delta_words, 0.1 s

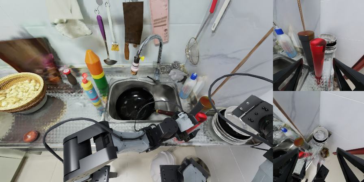R 363 312 128, 60 64 48, 62 0 -78, 97. L 252 521 199, 91 18 38, 38 0 -92, 78. Camera 695, -1 80 60, 100 2 0

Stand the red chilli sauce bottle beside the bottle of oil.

R right 0 tipaway 0 open 1 L right 23 down 21 away 9 tipnear 1 tipleft 2 close 1
